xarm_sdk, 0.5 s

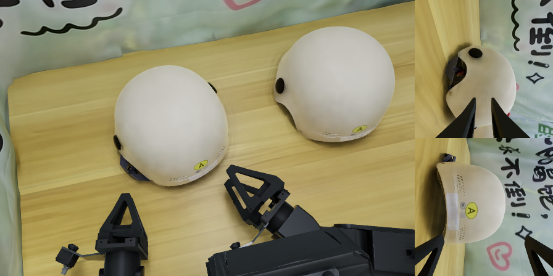R 236 -24 102, 79 61 -2, 2 1 100, 100. L 237 164 90, 97 -15 -20, 20 -2 98, 19. Camera 120 45 726, 30 -6 -95, -21 -98 0
right.set_servo_cartesian([236.3, -24.2, 102.3, 91.3, -0.3, 127.6])
right.set_gripper_position(850)
left.set_servo_cartesian([237.5, 164.2, 90.3, 101.8, 0.9, 81.2])
left.set_gripper_position(158)

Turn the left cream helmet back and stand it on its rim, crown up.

right.set_servo_cartesian([235.9, -24.0, 102.0, 91.4, -0.3, 127.6])
right.set_gripper_position(846)
left.set_servo_cartesian([235.0, 165.4, 88.5, 102.2, 0.3, 80.6])
left.set_gripper_position(166)
